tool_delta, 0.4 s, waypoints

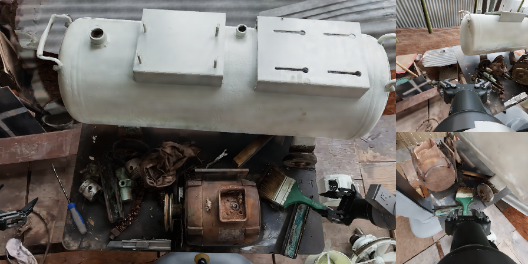R 340 921 166, -43 86 26, 52 0 85, 47. L -459 836 180, 27 60 75, 94 -1 -33, 102. Camera 1013, 0 92 38, 100 0 0

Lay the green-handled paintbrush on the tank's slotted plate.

R499499549501500498499
